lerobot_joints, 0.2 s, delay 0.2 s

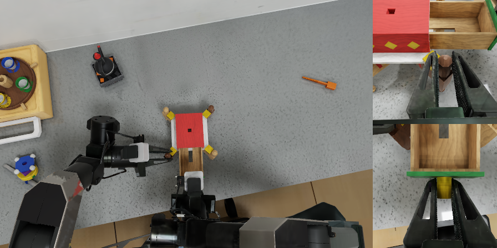R joints 76 126 -89 45 -45 83, 204 12 98, 63 -9 -77, -17 -99 -2, 14. L joints -21 118 -54 -8 -65 60, 290 62 101, -14 -93 -34, -99 15 0, 14. Camera 199 27 902, 20 -4 -98, -20 -98 0
{"right_j1.pos": 76.0, "right_j2.pos": 125.7, "right_j3.pos": -88.9, "right_j4.pos": 45.3, "right_j5.pos": -45.4, "right_j6.pos": 83.3, "right_grip.pos": 15, "left_j1.pos": -20.8, "left_j2.pos": 118.3, "left_j3.pos": -53.6, "left_j4.pos": -8.4, "left_j5.pos": -65.0, "left_j6.pos": 60.2, "left_grip.pos": 16}

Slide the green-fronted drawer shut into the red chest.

{"right_j1.pos": 70.5, "right_j2.pos": 124.5, "right_j3.pos": -87.0, "right_j4.pos": 39.0, "right_j5.pos": -44.4, "right_j6.pos": 75.0, "right_grip.pos": 0, "left_j1.pos": -20.8, "left_j2.pos": 118.4, "left_j3.pos": -53.3, "left_j4.pos": -8.4, "left_j5.pos": -64.8, "left_j6.pos": 59.8, "left_grip.pos": 0}
